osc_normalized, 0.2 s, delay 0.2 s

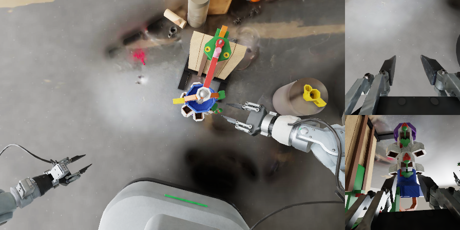R 378 -58 313, 16 75 -64, -98 18 -3, 40. L 74 418 166, 46 -43 -77, -63 -78 6, 45. Camera 289 69 967, 5 7 -100, 23 -97 -5

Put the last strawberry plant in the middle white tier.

[0.000, 0.000, 0.000, 0.000, 0.000, 0.000, 0.19, -0.018, 0.030, 0.000, 0.003, -0.008, 0.003, 0.12]
